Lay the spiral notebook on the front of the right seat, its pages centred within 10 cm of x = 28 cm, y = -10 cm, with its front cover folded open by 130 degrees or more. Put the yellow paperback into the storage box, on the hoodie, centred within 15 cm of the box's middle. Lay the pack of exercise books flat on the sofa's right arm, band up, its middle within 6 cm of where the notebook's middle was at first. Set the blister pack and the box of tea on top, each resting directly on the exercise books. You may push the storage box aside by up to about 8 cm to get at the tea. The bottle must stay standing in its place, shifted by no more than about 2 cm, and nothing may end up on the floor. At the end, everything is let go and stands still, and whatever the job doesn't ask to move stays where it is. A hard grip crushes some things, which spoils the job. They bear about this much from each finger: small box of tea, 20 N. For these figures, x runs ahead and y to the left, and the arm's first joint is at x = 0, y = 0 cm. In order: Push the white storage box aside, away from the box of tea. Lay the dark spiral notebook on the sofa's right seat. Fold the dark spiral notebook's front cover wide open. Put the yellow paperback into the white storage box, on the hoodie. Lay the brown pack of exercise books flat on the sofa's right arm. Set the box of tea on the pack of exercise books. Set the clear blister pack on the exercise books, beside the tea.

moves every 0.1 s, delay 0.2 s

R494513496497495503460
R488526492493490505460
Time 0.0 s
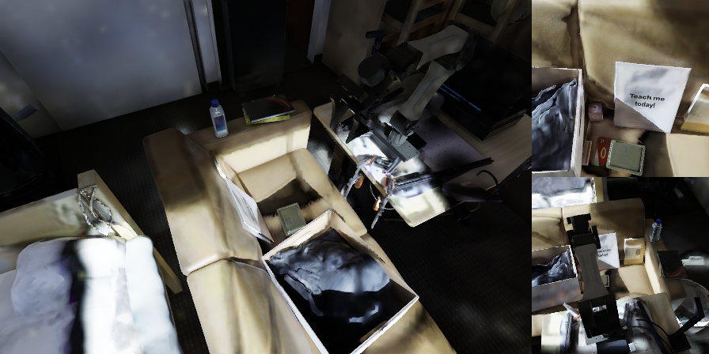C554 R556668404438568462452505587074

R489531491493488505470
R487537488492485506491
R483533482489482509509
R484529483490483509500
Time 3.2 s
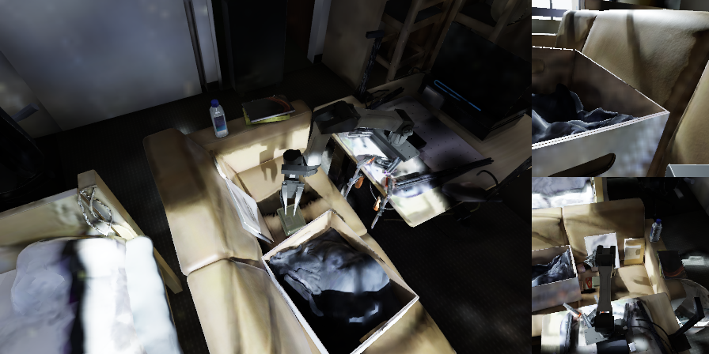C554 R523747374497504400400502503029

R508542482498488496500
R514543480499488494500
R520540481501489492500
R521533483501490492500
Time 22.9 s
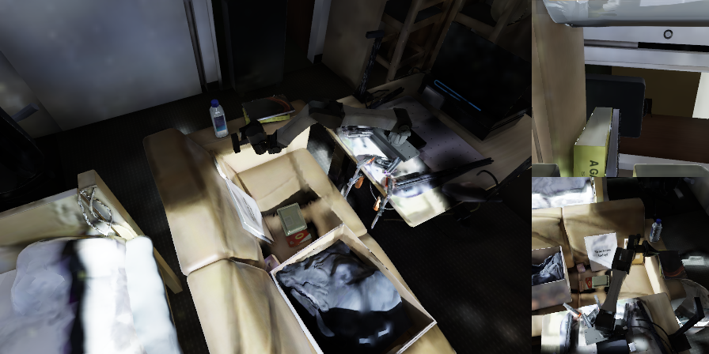C554 R487735497463514592498401514010

R500500500500500500492
R500500500500500500492
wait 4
R500500496
R500500492500501500492
R500499486500502500492
R501499482500503500492
R501499479501504500492
R501500480501503499492
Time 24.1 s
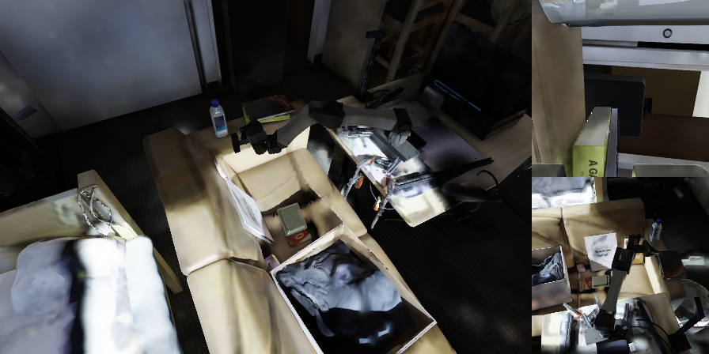C554 R487735496464514592499401514008

R499500479
R499500480500502499493
R498500479
R498500478500502499493
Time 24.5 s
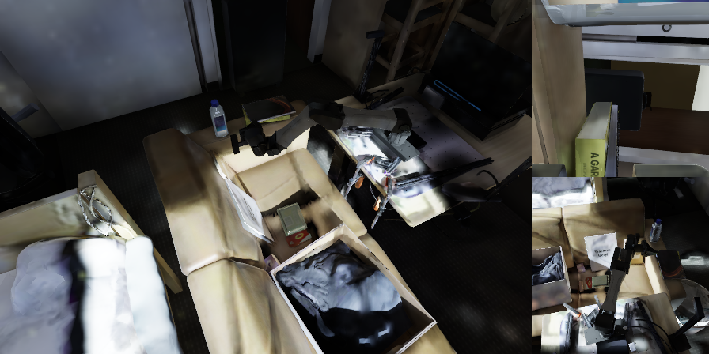C554 R488735494467513593499401514008

R498500478
R498500479
R498500483
R498501485
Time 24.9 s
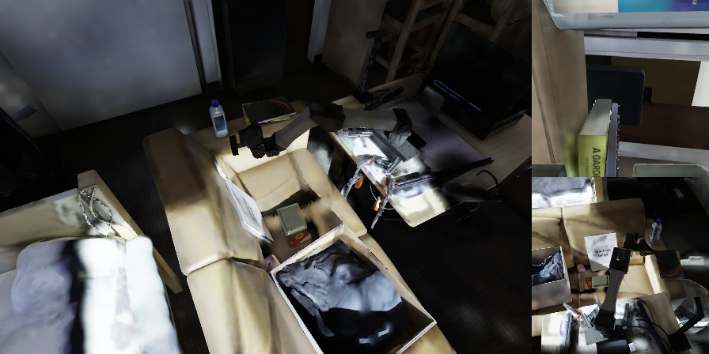C554 R488735491469513594499401514008

R497501486
R497501486
R497501486
R497501486
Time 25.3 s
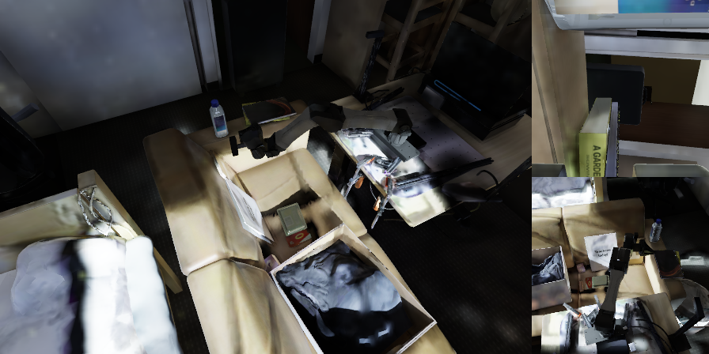C554 R488735491470513594499401514008

R497501488
R497501491
R497501496
R498501500
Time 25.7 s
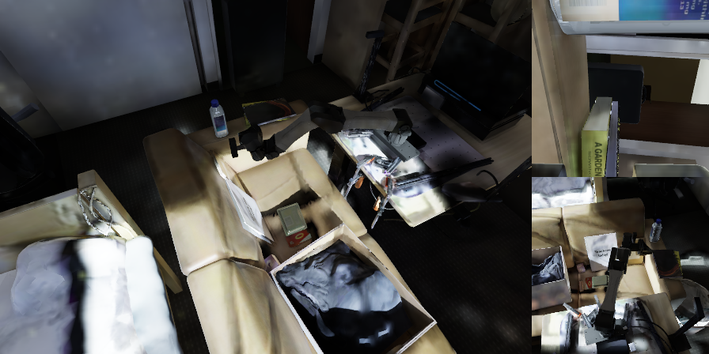C554 R488735488470513594500401513008

R498502502
R498502501
R498502501
R498502501
R499501502
R499501501
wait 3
R499501501500500500539
R499501501500500500539
R500501501500500500534
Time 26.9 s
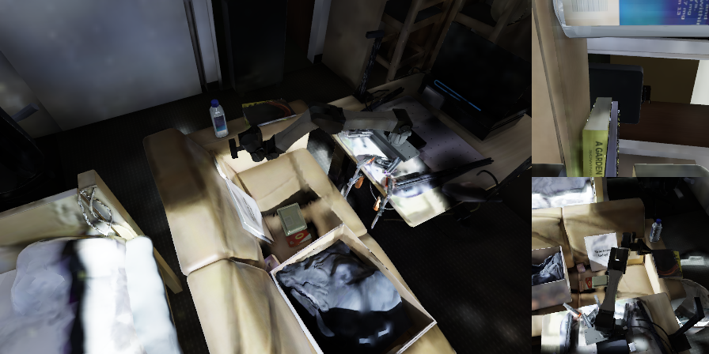C554 R488735487470513594499401513010

R502497502501502500512
R502493503
R502493503501503501500
R502493503501503502500
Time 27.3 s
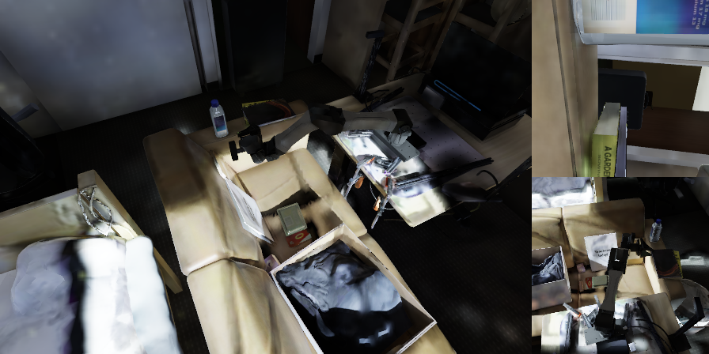C554 R487737486467514593497401514047

R502494503501503502500
R502492502
R500490501500502502500
R501488502500500503500
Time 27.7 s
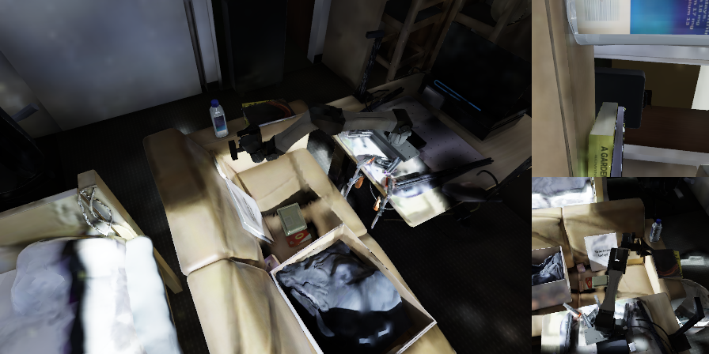C554 R487736486468514594498401514046

R502485504500498504500
R509483507500495505500
R512478510499492506500
R512472514499489509500
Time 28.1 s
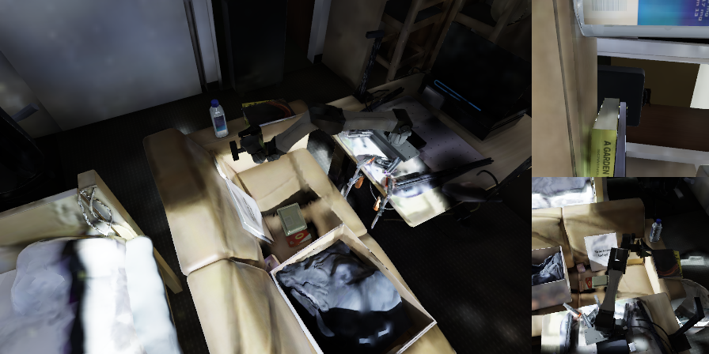C554 R489737486468514594496401513046

R510469517498487512500
R509471518498486513500
R510474516499485512500
R510479514499485511500
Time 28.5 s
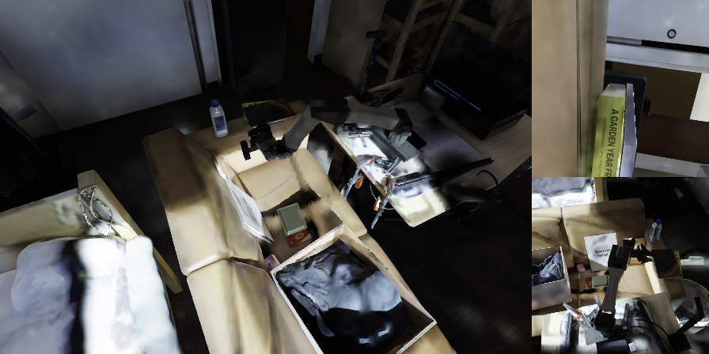C554 R498737491462515591492401513046

R509481512499485510500
R504481509499487510500
R501480506499489510500
R498480504500490509500
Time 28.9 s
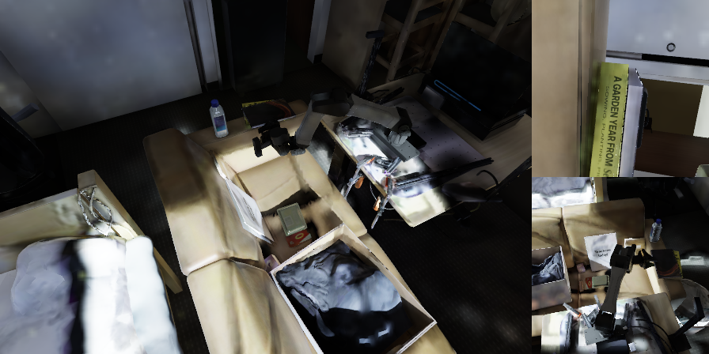C554 R506738496452516586492401514046

R498481503500492508500
R498483503500493507500
R499484504500494506500
R500485504500494505500
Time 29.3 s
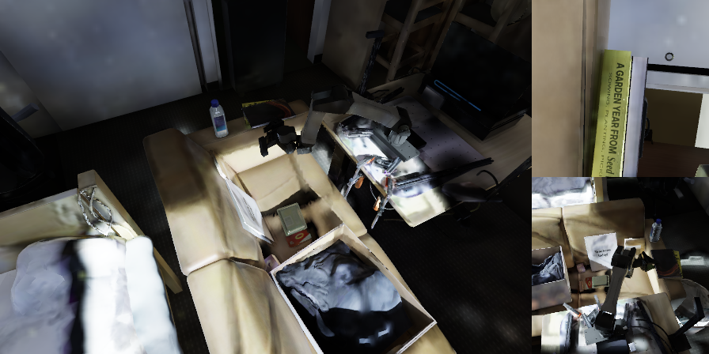C554 R508738497446516583493401514046

R500485504500494505500
R500485503499495505500
R497483502499496506500
R496483501500497505500
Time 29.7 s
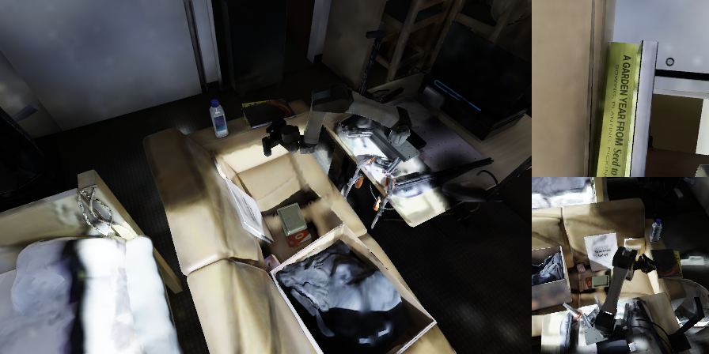C554 R510740498443516581492401514046

R495483501500497505500
R496483501500498505500
R496484501500498505500
R496484501500498505500
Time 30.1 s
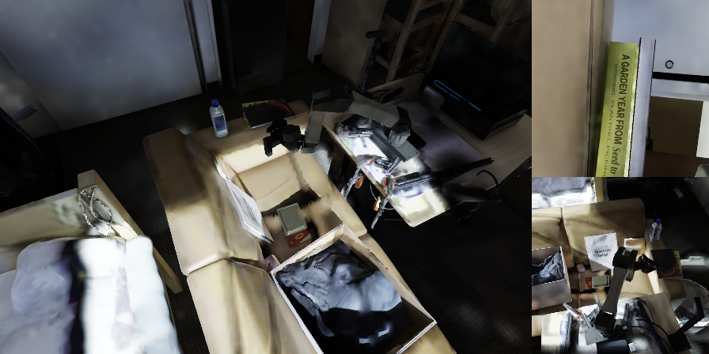C554 R510739498442516580492401514046

R496485501500498504500
R496488501500499503500
R498494500
hold
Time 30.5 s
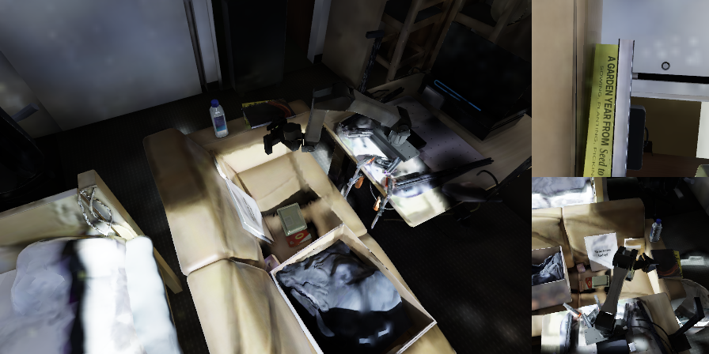C554 R510736499441514579496401514046

R501504500
R502504500
R502504500
R502504500
R501504500
R501503500
R501503500
R501503500
R501503500
R501503500500500499460
R501503500500500499460
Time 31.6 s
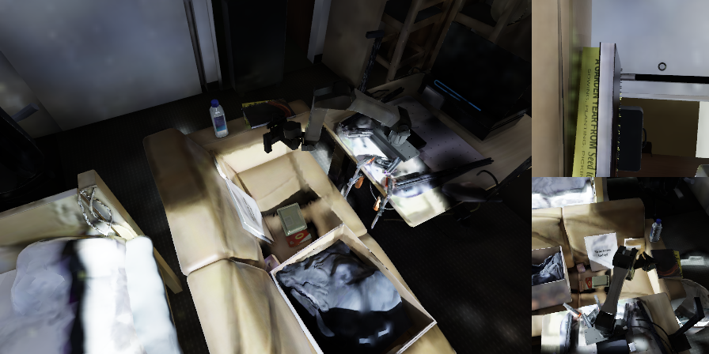C554 R509734499440513579497401514046

R501503500500500499468
R501503500500500500490
R501503499500500500492
R501502499500500500492
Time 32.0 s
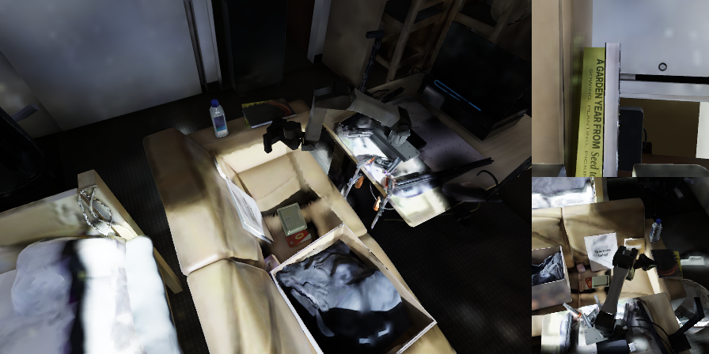C554 R509735499440513579497401514008

R501502499500500500492
R500503499
R500503499
R500502500
R500502500
R502488496
R503474493500500501492
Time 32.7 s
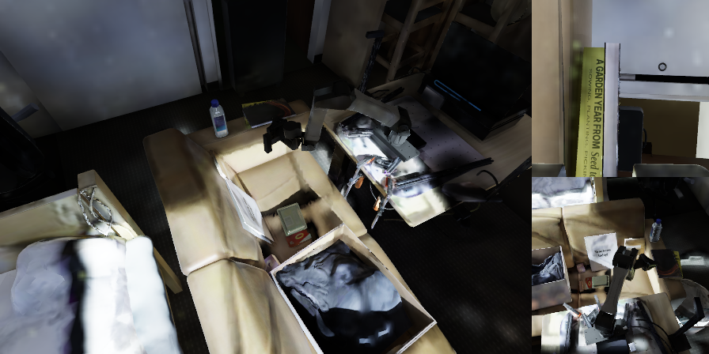C554 R509735499440513579497401514008

R507469481498501501492
R507465468496502502492
R503467468496503503492
R503471463495503505492
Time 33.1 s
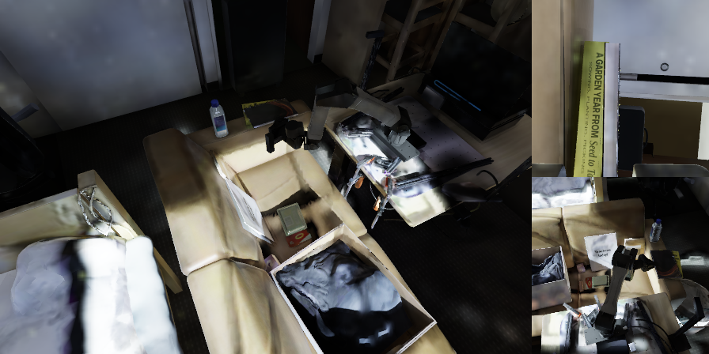C554 R512733497440516579495401516008

R506475463494505506492
R511476461493507506492
R508478471495506506492
R510482471495506506492
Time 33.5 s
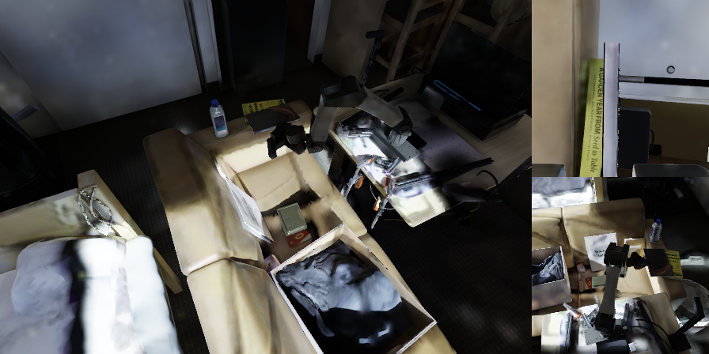C554 R514730484440520578493402521008

R513486470494507505492
R515488468494507504492
R518497466494506504492
R521509468494506504492
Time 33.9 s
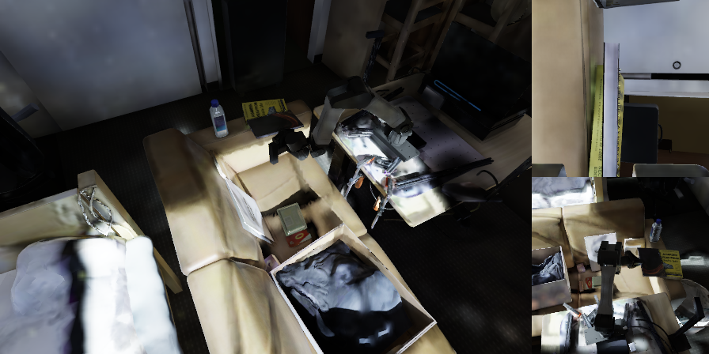C554 R516729474442523578496404526008

R519513476493506505492
R521518484495507505492
R523523491497508506492
R525528494498509505492
